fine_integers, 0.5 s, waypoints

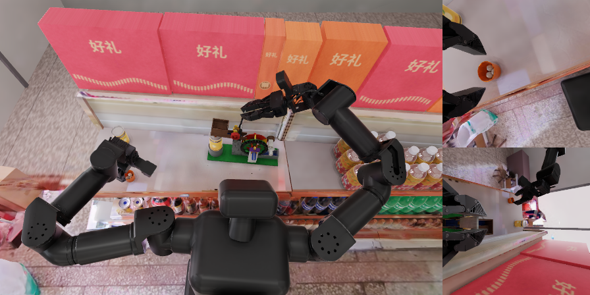R 476 -3 315, 2 87 -49, 100 -2 -1, 25. L 302 485 70, 9 25 -96, -94 35 0, 65. Camera -167 46 1088, 53 3 -85, 8 -100 1
47622,-315,31506,-15992,-15562,-9263,2522,30152,48518,6958,-16646,23923,2273,6483

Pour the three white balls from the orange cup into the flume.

47605,-260,30597,-15992,-15587,-9262,1404,30137,48506,6978,-16657,23912,2276,6504
